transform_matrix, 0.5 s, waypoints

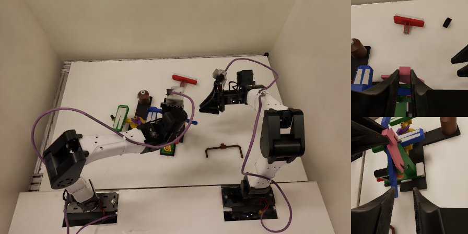R 329 -144 170, 9 98 -19, 91 -16 -39, 27. L 315 -36 202, 95 -17 -26, -18 -98 1, 15. Camera -169 -24 945, 51 -1 -86, -4 -100 -1
right matrix: 0.414 0.906 0.091 0.329 0.138 -0.161 0.977 -0.144 0.900 -0.393 -0.191 0.170; gripper: 0.027
left matrix: 0.257 -0.176 0.950 0.315 -0.034 -0.984 -0.174 -0.036 0.966 0.012 -0.259 0.202; gripper: 0.015

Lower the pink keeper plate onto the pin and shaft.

right matrix: 0.415 0.906 0.091 0.329 0.138 -0.161 0.977 -0.144 0.900 -0.393 -0.191 0.170
left matrix: 0.276 -0.181 0.944 0.313 -0.065 -0.983 -0.169 -0.035 0.959 -0.015 -0.283 0.186; gripper: 0.000
